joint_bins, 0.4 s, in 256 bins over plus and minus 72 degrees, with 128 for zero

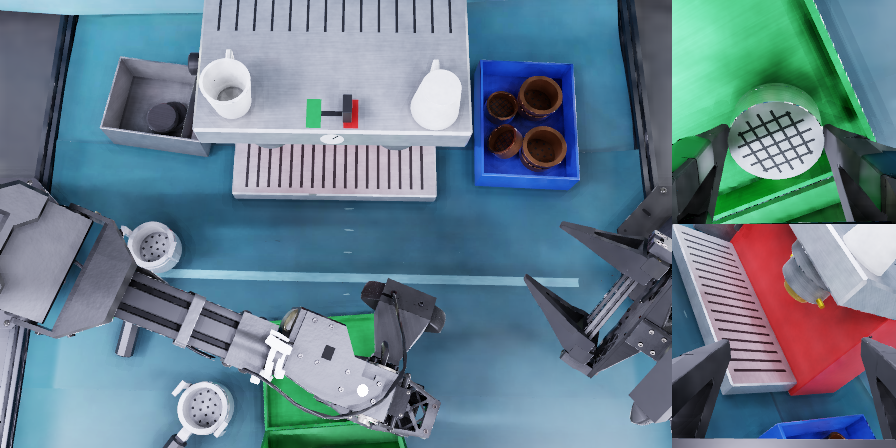R joints 61 -12 63 -80 89 101, -39 -213 202, 58 81 -9, 66 -40 64, 63. L joints -19 41 -22 0 71 -88, -174 -28 26, 0 0 -100, -36 -93 0, 44. Camera -173 -2 801, 27 1 -96, 2 -100 -1

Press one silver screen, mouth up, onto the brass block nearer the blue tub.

130 128 128 126 126 84 236 130 117 121 128 148 136 0
